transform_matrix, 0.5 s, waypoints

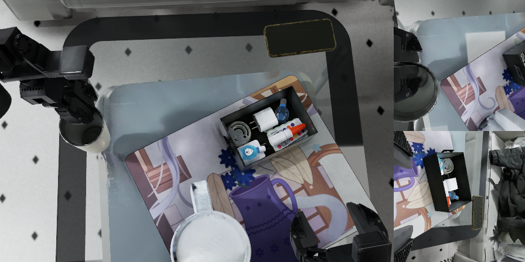R 264 -225 156, 80 12 -59, 14 -99 -1, 82. L 471 212 139, -13 -37 -92, -99 13 9, 6. Camera 187 10 1065, 24 -1 -97, -4 -100 0
right matrix: 0.587 0.142 0.797 0.264 0.079 -0.990 0.118 -0.225 0.806 -0.006 -0.592 0.156; gripper: 0.082
left matrix: -0.084 -0.988 -0.129 0.471 -0.918 0.127 -0.375 0.212 0.387 0.087 -0.918 0.139; gripper: 0.006

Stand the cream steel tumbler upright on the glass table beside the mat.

left matrix: -0.125 -0.981 -0.145 0.477 -0.918 0.170 -0.360 0.223 0.378 0.088 -0.922 0.121; gripper: 0.000
